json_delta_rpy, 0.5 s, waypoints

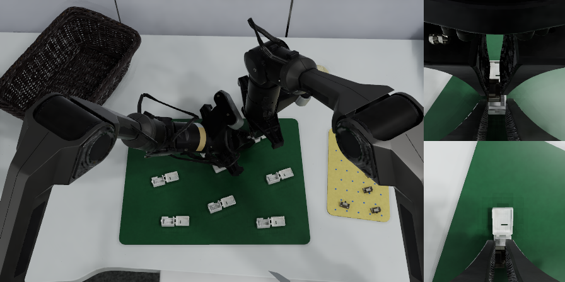R 390 -84 36, 1 1 -100, -92 -39 -1, 10. L 378 -62 17, 32 -74 -59, -92 -40 0, 15. Camera -120 -2 866, 50 1 -86, 1 -100 -1

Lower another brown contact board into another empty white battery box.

{"right": {"position": {"x": -0.1, "y": -0.4, "z": -2.8}, "rotation": {"roll": -0.1, "pitch": 0.0, "yaw": 0.3}, "grip": 0.05}, "left": {"grip": 0.12}}
